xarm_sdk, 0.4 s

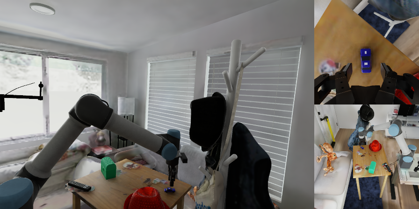R 690 -166 68, 0 0 -100, -67 -75 0, 54. Camera -48 -754 608, 71 70 -10, 71 -70 5
arm.set_servo_cartesian([689.9, -165.5, 68.0, 179.8, 0.2, -41.8])
arm.set_gripper_position(539)

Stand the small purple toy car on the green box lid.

arm.set_servo_cartesian([687.8, -160.4, 24.4, 180.3, 0.0, -40.3])
arm.set_gripper_position(498)
